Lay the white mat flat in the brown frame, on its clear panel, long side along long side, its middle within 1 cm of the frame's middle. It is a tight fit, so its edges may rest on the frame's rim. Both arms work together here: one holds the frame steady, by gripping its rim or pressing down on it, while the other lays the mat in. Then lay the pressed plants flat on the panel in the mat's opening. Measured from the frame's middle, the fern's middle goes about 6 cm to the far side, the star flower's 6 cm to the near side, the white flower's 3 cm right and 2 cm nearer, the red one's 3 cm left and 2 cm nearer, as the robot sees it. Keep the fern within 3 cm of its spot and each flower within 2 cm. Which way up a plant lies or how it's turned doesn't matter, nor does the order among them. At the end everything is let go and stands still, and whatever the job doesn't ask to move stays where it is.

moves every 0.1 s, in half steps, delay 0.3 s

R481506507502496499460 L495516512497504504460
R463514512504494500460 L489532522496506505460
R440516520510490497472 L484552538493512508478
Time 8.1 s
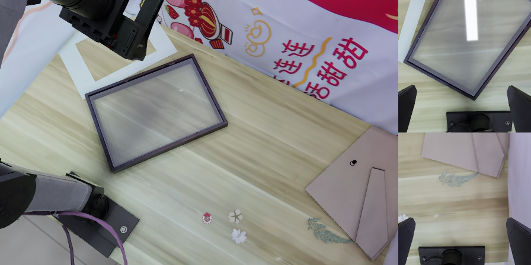C572 R585601249527587540582501443087 L470601323527588539582500443087

R426512523513492495494 L479562547491516509500
R421510521515494494500 L481564546491520509500
R422514520514496497500 L481564546491524509500
R425518521512498498500 L481564546493524508500
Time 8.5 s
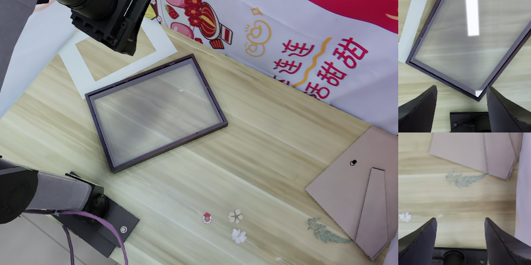C572 R577606252524586544587502450042 L468609328524591534581501441047

R426520523512498498500 L478566550494524510500
R453512513509502500500 L486546534495520507500
R454512511509502500500 L484546535495520507500
R444514518512500496500 L483550541497520506500
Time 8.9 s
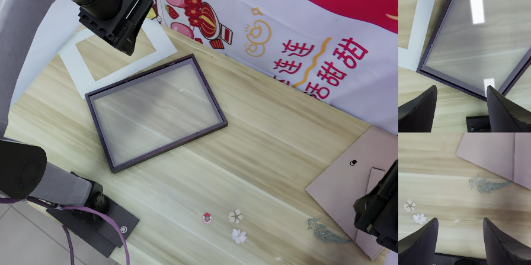C572 R563610257521583552591503458042 L465620335522594527576501435047

R428518522514496497500 L478564550493522508500
R453508513511502499500 L483550533492518506500
R456510511511504499500 L484550535494518505500
R449514520512502498500 L482550543497518506500
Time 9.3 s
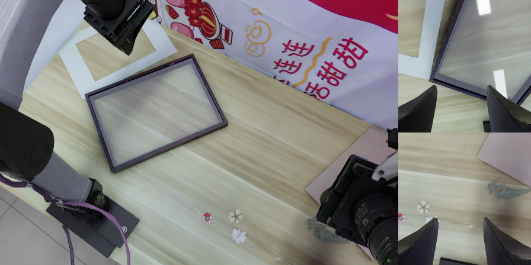C572 R553614261518581556593504464042 L462629341519596521571502429047

R432520522512498498500 L477564550495520507500
R457510513511504499500 L481550537495516507500
R458510515511504499500 L482548534497516508500
R449510520514502497500 L484550538497518508500
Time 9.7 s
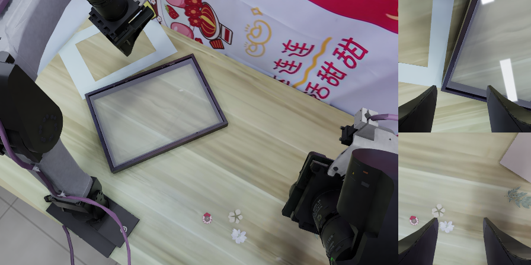C572 R542617264515578561595505470042 L459638347517597515565500424047

R433516523514498497500 L478568541495520512500
R458510515511502499500 L481554532496516509500
R461512516511504499500 L485548523498516510500
R451516523512502498500 L490550516500516509500
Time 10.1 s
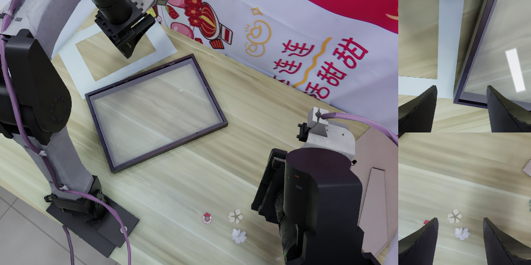C572 R531621267512575565597505476042 L457648351515599508560498420047

R435524527512498498500 L491570509494516510500
R458518519508502498500 L491560500491514509500
R460520518507502496500 L493546499495510507500
R449518524510500497500 L497530504502508504500
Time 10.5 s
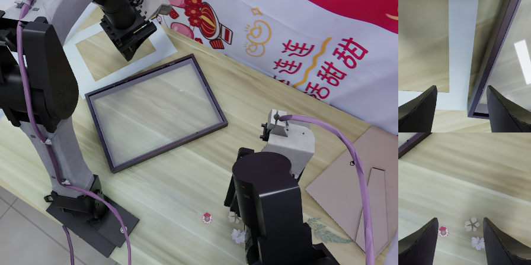C572 R521623271509571570598506481042 L456657354511599507555499416047

R433526528512496496500 L500530504501506502500
R458522519507500496500 L500522500
R458520519507502496500 L501514502
R449518524511500499500 L499510503
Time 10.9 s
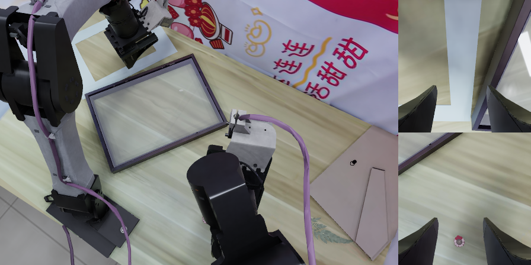C572 R511627274506567574599505487042 L455663354509599504553499415047

R432526529512496498500 L499508503
R457522518507500496500 L500508504
R459522517507500496500 L500508504
R449520524510498497500 L501508502
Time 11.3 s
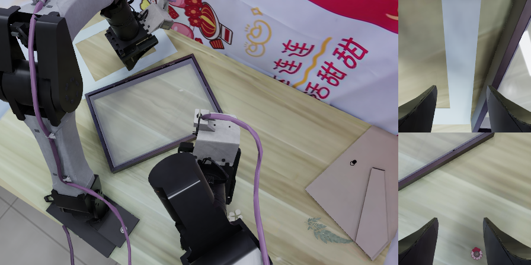C572 R501631278503564577600505492042 L455664353509599504553498415047

R433526528512494496500 L501504502
R456524519507498496500
R457520518509498495500
R448518525512496496500
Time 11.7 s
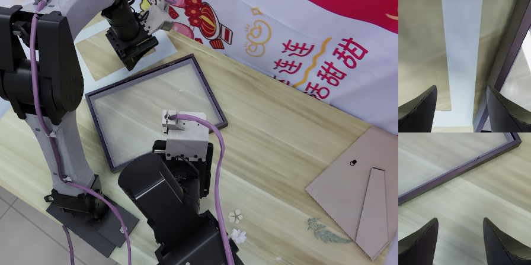C572 R491635282499560580600504497042 L455665354509600504551498414047

R433526528511492494500
R456520519506496495500
R453514522509494495500
R441510530515494499500
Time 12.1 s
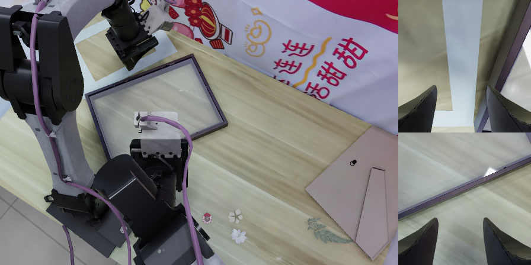C572 R481640285496557582600504502042 L455665354509600504551499414047

R430520534516490496500
R451512523511494494500
R473516518511494494500
R482512518515494499500
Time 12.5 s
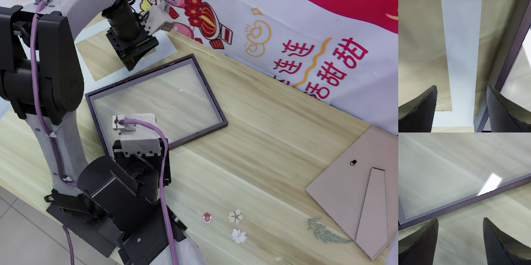C572 R472646288492554584600503507042 L455665354509600504551499414047

R489528513512494496500
R500552500503494489500
R501548497502494490500
R499532498503496492500
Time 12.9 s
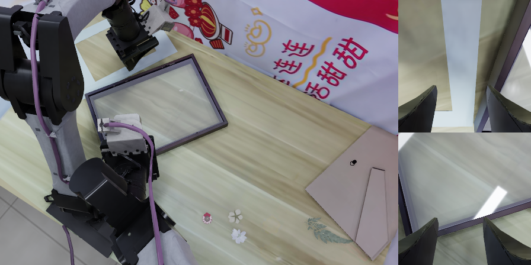C572 R468648291488548587599504511042 L455665354509600504551499414047

R499524498502496495500
R496522497
R498524496
R498526496
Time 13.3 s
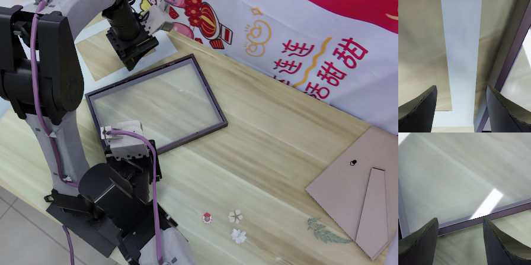C572 R468654291488548587599501513042 L455665354509600504551499414047

R496526497
R496522497
R496516497
R496508497
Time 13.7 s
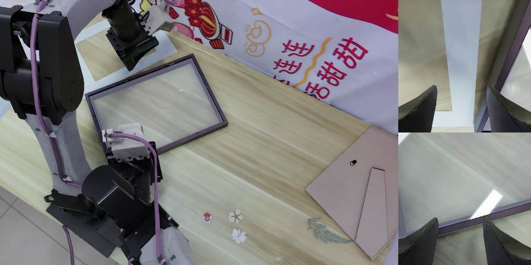C572 R468657291488548587599500514042 L455665354509600504551499414047

R496506497
R496506497
R497506499
R499506498
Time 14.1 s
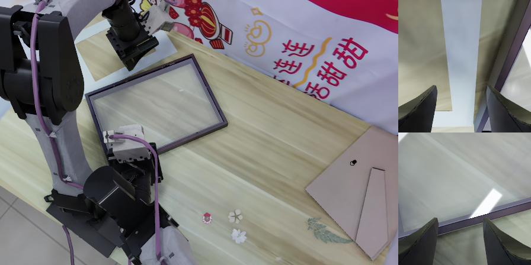C572 R468658290488548587599500514042 L455665354509600504551499414047

R500504500
hold
hold
hold
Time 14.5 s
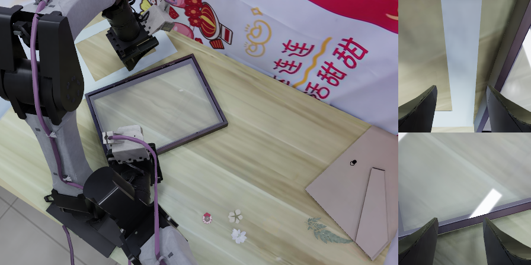C572 R468659290488548587599499515042 L455665354509600504551499414047

hold
R494506497 L500514500
R489512492 L499526498
R491518491 L500538496
R496518493 L499540494
R503514496 L500528496
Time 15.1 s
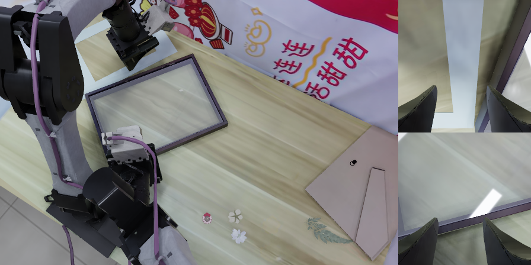C572 R466660290487548587599499516042 L455667354509599505551499414047

R504514500 L500522496
R504514500 L500518500
R506514499 L500518500
R508516498 L499512498
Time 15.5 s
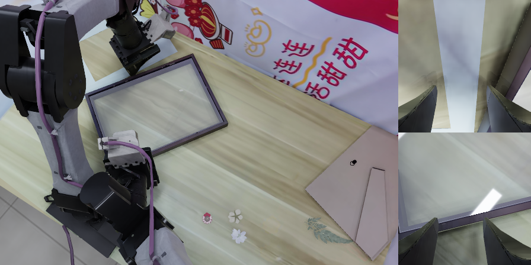C572 R465662289486548587599499516042 L455673354509600504551499414047

R506518499 L500510496
R504516500 L500510496
R506516499 L500510496
R506518499 L500510496
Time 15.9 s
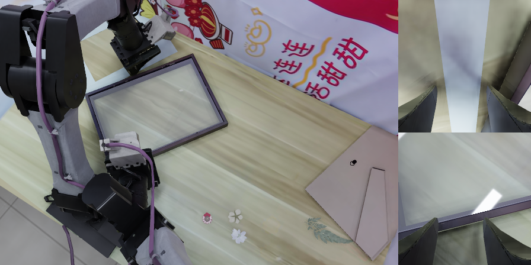C572 R465664289486548587599499516042 L455674354509600505551500414047

R507518496 L500510496
R509518495 L500510496
R508518494 L500510496
R508518494 L500510496
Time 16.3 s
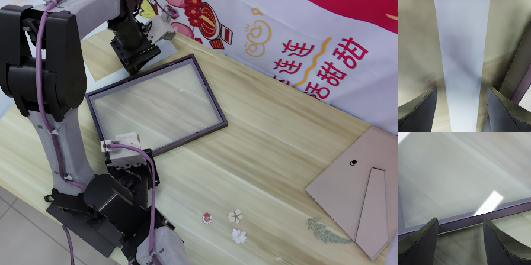C572 R465665289486546588599500516042 L455674354508600505551500414047

R508518494 L500510496
R508518494 L500510496
R508516494 L500510496
R508516494 L500510496
R508516494 L500510496
R508514494 L500510496
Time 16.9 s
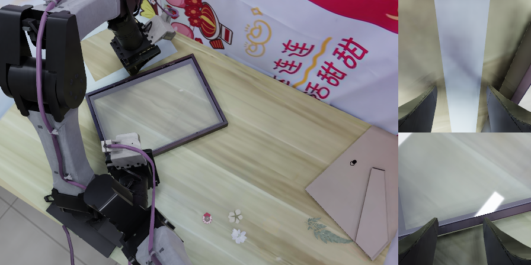C572 R465665290487546588599500515042 L455674354508600505551500414047

R506514495497498495500 L500510496
R506514495497498495500 L500510496
R506514495497498495500 L500510496
R506512495497498495500 L500510496
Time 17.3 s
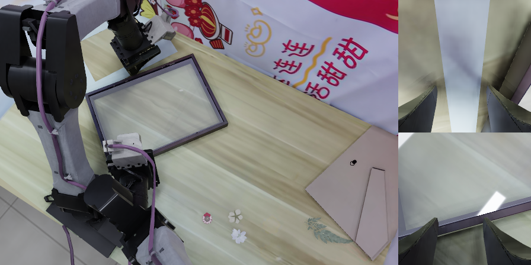C572 R465665290487546588599501514042 L455674354508600505551500414047

R504510495 L500510496
R504510495 L500510496
R505510497 L500510496
R505510497 L500510496
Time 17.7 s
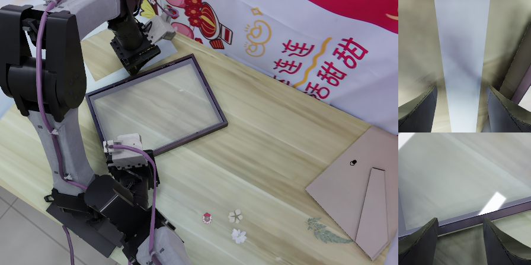C572 R465665289487545588599502514042 L455674354508600505551500414047

R504510495 L500510496
R504510495 L500510496
R505510497 L500510496
R504510495 L500510496
R505510497 L500510496
R505510497 L500510496
R504502498 L500510496497500499460
R502494499 L500510496497500499460
R504488498 L499510494497500499469
R504484495 L501510493497500499469
R505484493 L501510493497500499469
R503484489 L501510493
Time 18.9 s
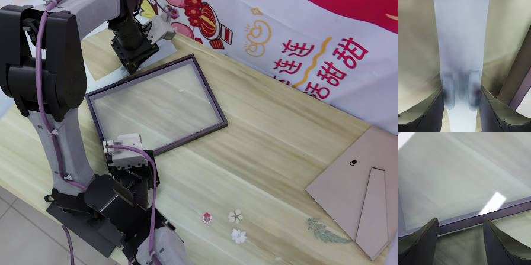C572 R465665289487546588599501514042 L455674354508600505551500414031

R505488488 L501510493
R503490489 L501510493
R503496492 L501510493
R501500493 L501510493
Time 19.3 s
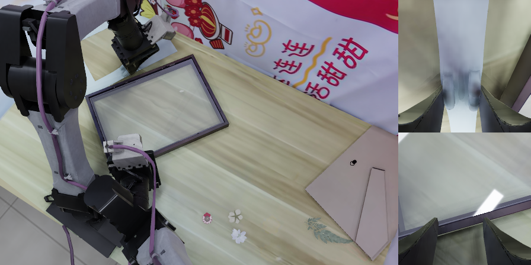C572 R466665288488547587599500514042 L455674354508600505551500414031

R501504493 L501510493
R502508490 L501510493
R500508491 L501510493
R500508491 L501510493
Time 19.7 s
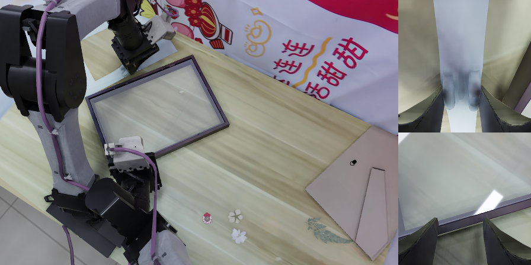C572 R467665288488546588599500514042 L455674354508600505551500414031

R501508493 L501510493
R501508493 L501510493
R501508493 L501510493
R501508493 L501510493
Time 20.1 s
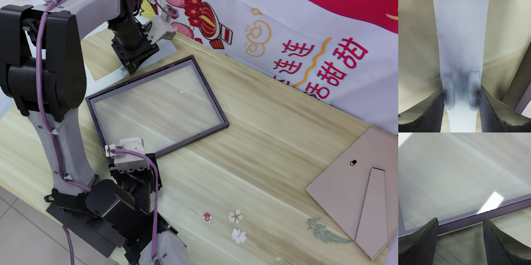C572 R467665288488545588599501513042 L455674354508600505551500414031

R501508493 L501510493
R501508493 L501510493
R501508493 L501510493
R501508493 L501510493
R501508493 L501510493
R501508493 L501510493
R501508493 L501510493
R499498494498496501500 L501510493
R498488496503496505500 L501510493
R501480497503496505500 L501510493
R503472496503496505500 L501510493
R504474495498494501500 L501510493
R504476495496492497500 L501510493
R499480498497492499500 L501510493
R496486500500492500500 L501510493
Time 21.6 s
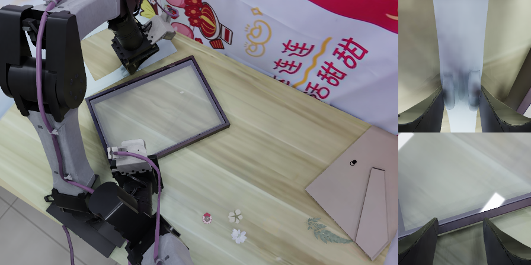C572 R468665287488545588599501514042 L455674354508600505551500414031

R494492501500492500500 L501510493
R496498500500492500500 L501510493
R496500500500492500500 L501510493
R496506500498494501500 L501510493
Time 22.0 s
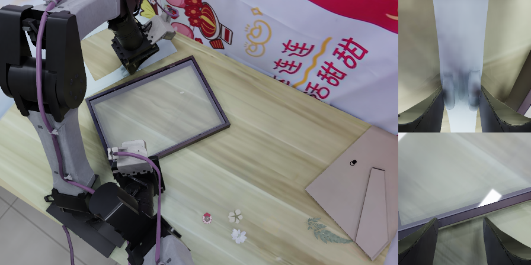C572 R469665286488547588599499514042 L455674354508600505551500414031

R496512500497494499500 L501510493
R497514499497494499500 L501510493
R497514499497494499500 L501510493
R497514499496494497500 L501510493
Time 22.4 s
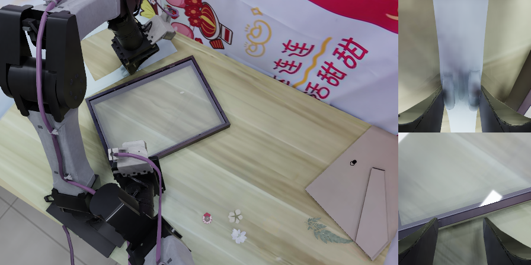C572 R469665286488546588599500514042 L455674354508600505551500414031

R497514499496494497500 L501510493
R497514499496494497500 L501510493
R497514499496494497500 L501510493
R497514499496494497500 L501510493
